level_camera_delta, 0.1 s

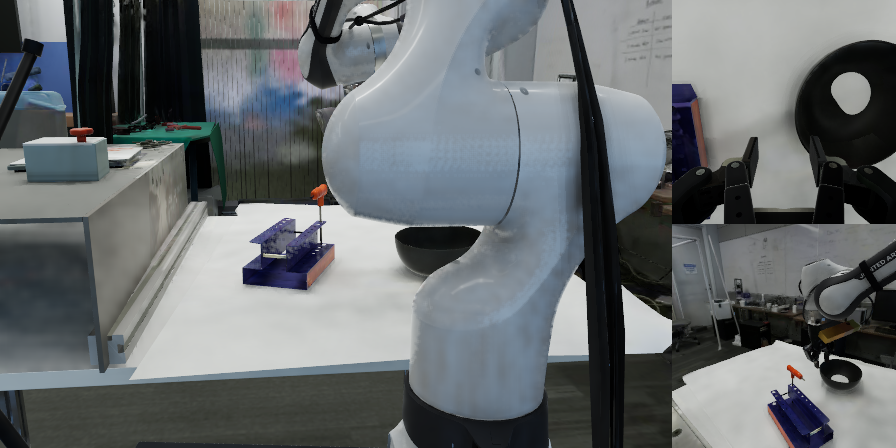R 90 222 1081, 16 99 -2, 95 -16 -25, 46. Camera 358, 0 25 97, 100 0 0

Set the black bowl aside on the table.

R513517496497497498499
